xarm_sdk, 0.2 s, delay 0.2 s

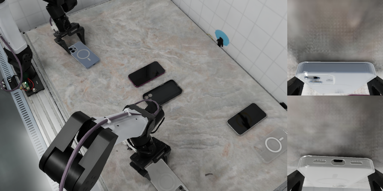R 230 -296 17, 9 -49 -87, 98 20 -1, 77. L 231 332 15, 10 -48 -87, 98 21 0, 75. Camera 69 -465 832, 29 45 -85, 84 -54 0
right.set_servo_cartesian([230.2, -296.2, 16.9, -179.6, 29.7, 101.9])
right.set_gripper_position(702)
left.set_servo_cartesian([231.4, 332.3, 14.9, 180.0, 29.2, 102.4])
left.set_gripper_position(684)

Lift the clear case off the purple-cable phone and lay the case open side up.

right.set_servo_cartesian([236.0, -293.7, 18.5, -180.6, 30.0, 101.3])
right.set_gripper_position(653)
left.set_servo_cartesian([237.7, 335.2, 16.1, 178.4, 29.1, 101.1])
left.set_gripper_position(636)
